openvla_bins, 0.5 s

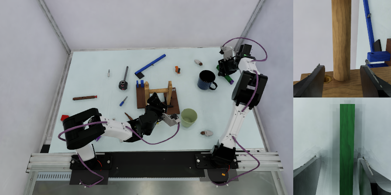R 470 -157 1165, -25 -8 96, 90 -38 20, 37. L 47 2 926, 45 -70 56, 4 64 77, 37. Camera 961, -3 -50 -87

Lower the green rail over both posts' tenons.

128 128 128 129 129 128 112 128 128 128 128 128 128 108
